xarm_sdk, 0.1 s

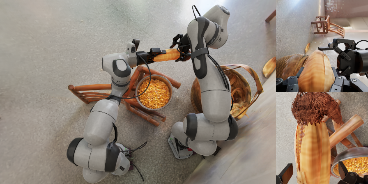R 482 -242 507, -3 46 -89, -100 -7 0, 88. L 488 -174 526, 7 -97 -23, 2 -23 97, 56. Camera 49 72 1412, 27 -6 -96, -22 -98 0
right.set_servo_cartesian([481.7, -242.3, 507.1, 179.9, 27.4, -85.9])
right.set_gripper_position(850)
left.set_servo_cartesian([487.7, -173.9, 525.6, 103.6, 0.1, 4.3])
left.set_gripper_position(536)

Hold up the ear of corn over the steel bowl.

right.set_servo_cartesian([482.1, -243.5, 506.6, 180.0, 27.3, -85.9])
left.set_servo_cartesian([484.7, -173.2, 525.1, 103.4, 0.1, 4.0])
left.set_gripper_position(147)
